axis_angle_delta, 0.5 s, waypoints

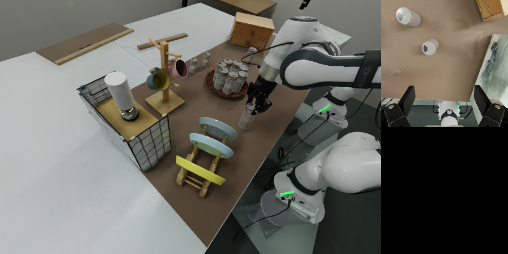R 508 -345 372, -2 3 -100, 4 -100 -3, 88. L 362 368 147, -4 1 -100, -80 60 4, 58. Camera 298 928 619, 32 -49 -81, -74 -66 11

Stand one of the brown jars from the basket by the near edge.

left position: -4.1 0.4 -3.4; rotation: -0.12 -0.33 -0.94 6.2; gripper: 1.8
